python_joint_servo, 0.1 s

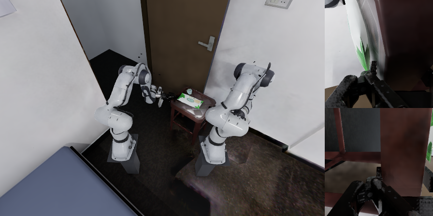R joints -31 41 -12 -144 89 97 -97, 364 -386 -1, 60 76 -25, 15 20 97, 61. L joints -20 54 -1 -106 -105 108 78, 500 -79 -3, -1 -98 -21, 16 20 -97, 64. Camera -533 7 1144, 62 4 -78, 4 -100 -2
right.servo_j([-0.548, 0.717, -0.211, -2.518, 1.546, 1.697, -1.699])
right.gripper.move(0.061)
left.servo_j([-0.358, 0.944, -0.018, -1.858, -1.835, 1.889, 1.361])
left.gripper.move(0.064)

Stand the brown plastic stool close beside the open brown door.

right.servo_j([-0.514, 0.705, -0.164, -2.514, 1.622, 1.735, -1.677])
right.gripper.move(0.022)
left.servo_j([-0.342, 0.982, 0.012, -1.773, -1.788, 1.864, 1.303])
left.gripper.move(0.024)
